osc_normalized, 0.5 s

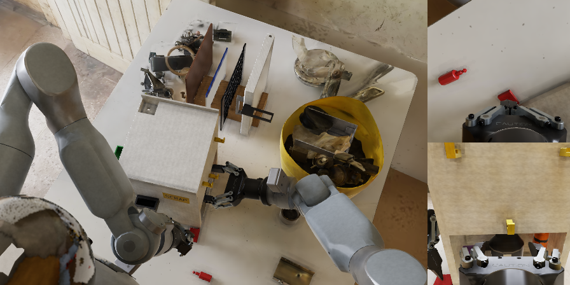R 414 10 78, -17 91 -37, 98 19 0, 73. L 299 -31 18, 40 -16 -90, 35 93 -1, 0. Camera 43 -229 1156, 40 22 -89, 47 -88 0

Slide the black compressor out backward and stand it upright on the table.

[-0.014, 0.006, 0.000, -0.004, 0.011, 0.010, 0.61, 0.000, 0.000, 0.000, 0.000, 0.000, 0.000, 1.00]
